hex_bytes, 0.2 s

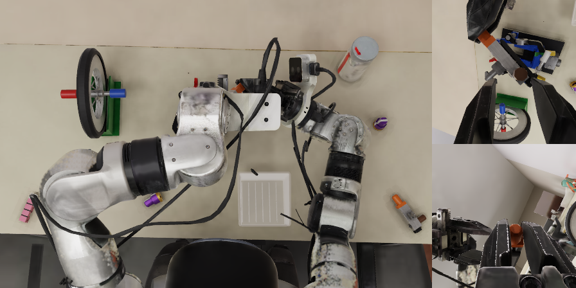R 44 704 274, -84 -49 24, -38 84 38, 12. L 4 672 224, 9 93 37, -3 37 -93, 28. Camera 938, 0 97 25, 100 0 0

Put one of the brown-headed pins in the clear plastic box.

800800800800800800FFF7F780482D800803809A96
